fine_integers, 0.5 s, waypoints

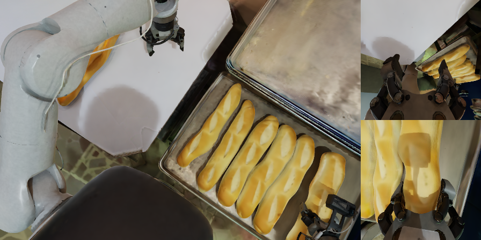R 368 -434 56, 58 7 -81, 10 -99 -1, 86. L 522 253 194, -10 -7 -99, 62 -79 0, 90. Camera 208 -10 890, 20 13 -97, 56 -83 0
36828,-43380,5570,-29500,-1464,-9425,8600,52208,25283,19419,29291,10093,-1807,8987

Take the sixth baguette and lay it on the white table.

36501,-44017,10271,-29347,-1611,-10149,8062,52216,25312,19425,29300,10082,-1804,9054
